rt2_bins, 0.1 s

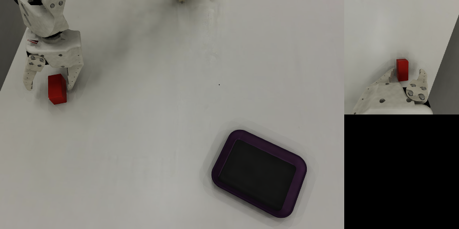R 206 -221 23, 20 -21 -96, 16 -96 24, 46. Camera 429 -44 379, -42 -1 -91, 3 100 -3

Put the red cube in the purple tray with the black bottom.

0 128 128 128 128 128 128 155
